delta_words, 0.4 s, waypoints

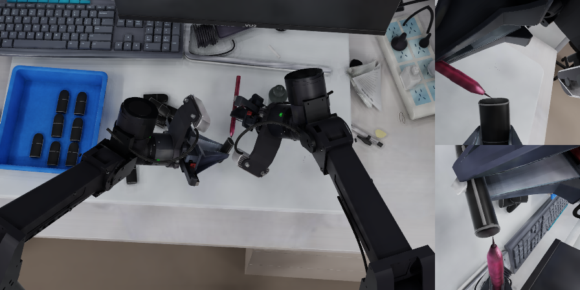R 37 982 408, -68 64 36, -64 -75 13, 8. L 4 1004 343, 91 41 11, 30 -44 -85, 20. Camera 1110, 0 94 34, 100 0 0

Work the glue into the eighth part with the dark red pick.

R down 3 cw 1 close 8 L down 1 tipaway 0 close 12
